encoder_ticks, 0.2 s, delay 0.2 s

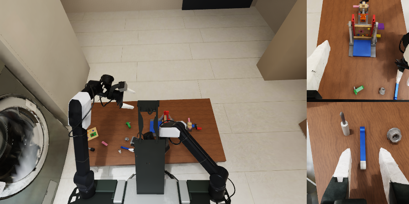R joints 56 141 -55 -66 5 -32, 228 140 354, 22 84 -49, 97 -26 0, 35. L joints -14 100 -110 52 -51 69, 397 109 655, 0 -89 -46, -100 0 0, 101. Camera -175 -26 1455, 57 1 -82, 0 -100 -2
2682,3658,1422,1303,2109,1681,35,1886,3186,800,2644,1465,2832,101

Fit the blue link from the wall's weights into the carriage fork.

2666,3732,1363,1283,2128,1667,36,1886,3186,800,2644,1465,2832,101
